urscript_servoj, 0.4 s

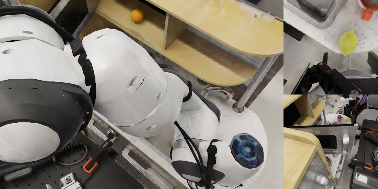R joints -21 56 -18 -98 30 150 84, 497 -401 77, 3 1 -100, 62 -79 1, 70. Camera 239 -364 913, 37 34 -87, 68 -74 0
servoj([-0.3741, 0.9790, -0.3085, -1.7182, 0.5178, 2.6130, 1.4709])
rq_move(51)

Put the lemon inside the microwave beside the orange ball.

servoj([-0.3895, 1.0200, -0.2968, -1.6691, 0.5259, 2.6181, 1.4937])
rq_move(50)
